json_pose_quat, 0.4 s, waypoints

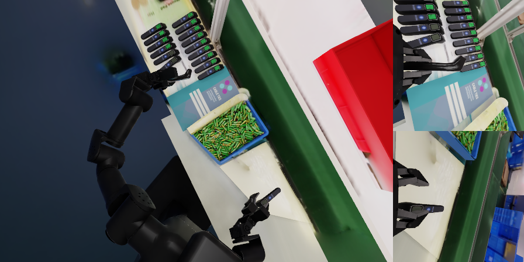R 293 -201 109, 74 -19 -65, -13 -98 14, 55. L 463 514 110, 50 -19 -85, -59 -79 -16, 20. Camera 305 219 1215, 4 3 -100, 64 -77 0
{"right": {"position": [0.293, -0.201, 0.109], "rotation": [0.091, 0.907, -0.032, 0.409], "gripper": 0.055}, "left": {"position": [0.463, 0.514, 0.110], "rotation": [0.009, 0.905, -0.322, 0.278], "gripper": 0.020}}

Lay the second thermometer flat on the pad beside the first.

{"right": {"position": [0.306, -0.121, 0.121], "rotation": [0.140, 0.839, 0.155, 0.503], "gripper": 0.056}, "left": {"position": [0.448, 0.446, 0.125], "rotation": [0.072, 0.861, -0.437, 0.249], "gripper": 0.000}}
